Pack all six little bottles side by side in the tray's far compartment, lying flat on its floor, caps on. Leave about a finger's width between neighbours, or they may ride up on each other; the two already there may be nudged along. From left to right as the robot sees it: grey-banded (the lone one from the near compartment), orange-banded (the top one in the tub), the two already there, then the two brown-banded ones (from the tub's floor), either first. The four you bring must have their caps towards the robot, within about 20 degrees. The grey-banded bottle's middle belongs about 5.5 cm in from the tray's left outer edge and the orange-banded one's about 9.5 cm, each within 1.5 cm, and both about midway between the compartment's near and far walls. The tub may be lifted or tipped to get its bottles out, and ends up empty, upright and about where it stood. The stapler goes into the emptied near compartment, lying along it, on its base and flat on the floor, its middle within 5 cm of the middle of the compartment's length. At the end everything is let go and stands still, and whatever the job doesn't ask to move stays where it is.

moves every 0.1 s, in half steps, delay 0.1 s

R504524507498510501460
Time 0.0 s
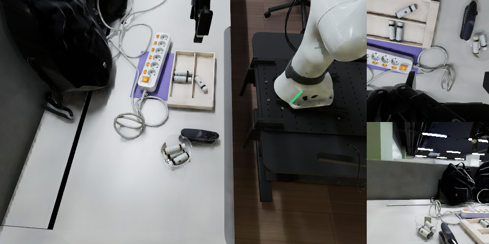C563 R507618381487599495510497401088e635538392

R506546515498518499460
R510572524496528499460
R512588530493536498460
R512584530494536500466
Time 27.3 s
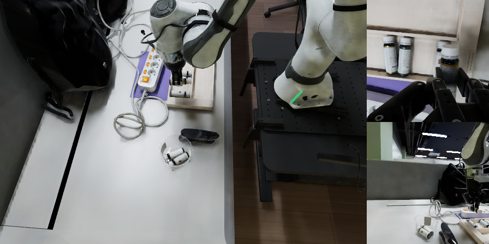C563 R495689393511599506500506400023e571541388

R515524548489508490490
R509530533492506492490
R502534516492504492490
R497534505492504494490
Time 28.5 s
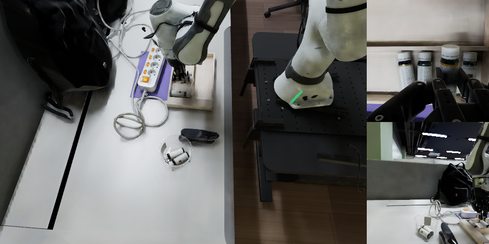C563 R499701404519598501492503400023e561546390

R490504494
R492502494
R492500492
R494500491
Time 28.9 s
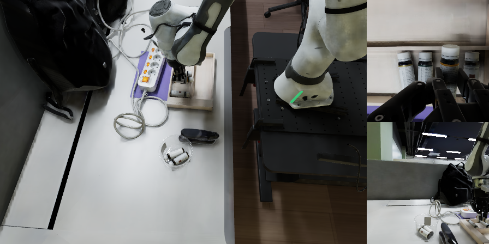C563 R499702404519598501491502400023e560547390

R494500493
R495500497
hold
hold
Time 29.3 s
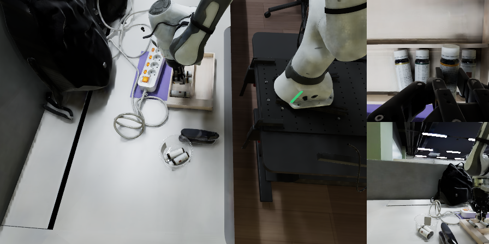C563 R497702403518598499492500400023e559547390

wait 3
R502506499
R502514499501498498490
R498518499
R492520500
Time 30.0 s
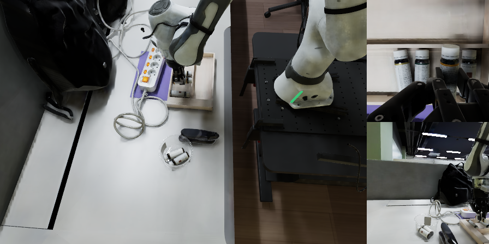C563 R498703403519598499492500400023e559548390

R488518501
R484516502
R484514502
R486512502
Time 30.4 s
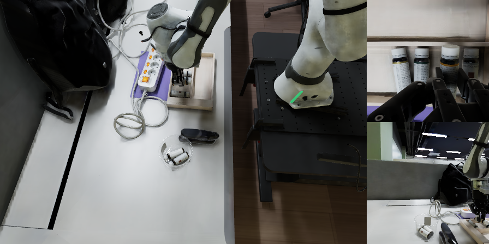C563 R497705403520598499492501400023e556549390

R492514500499500498490
R494518502
R498514501
R498516501501500502490
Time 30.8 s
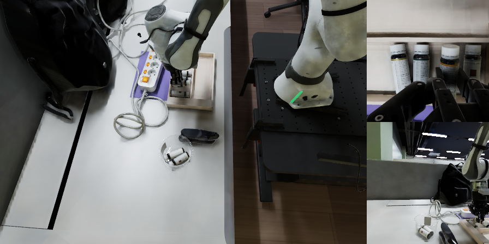C563 R496707403520598499493501400023e554551390

R500516500502500506490
R498512499502500506490
R502514499501500512490
R504514499503498520490
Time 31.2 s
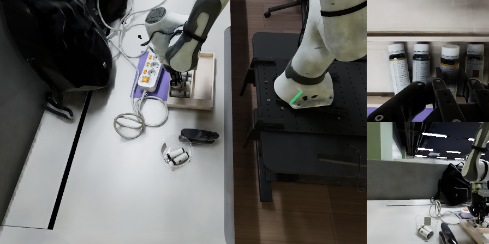C563 R495709403519598499492501400023e553552389

R506510500503498518490
R510506499501500512490
R510500499
R510498499
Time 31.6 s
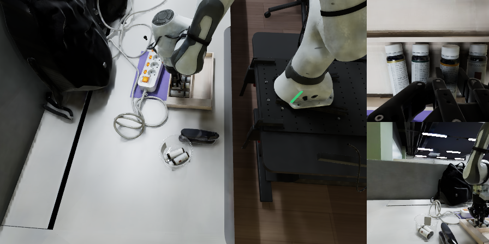C563 R495711403513599500493501400023e553552389

R510498499
R510498499
R510498499
R510498499
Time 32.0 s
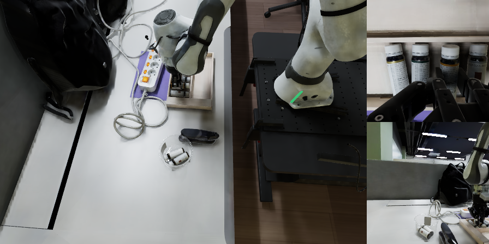C563 R495711403511599500492501400023e553552390

R510498499
R508498498
R504498499
hold
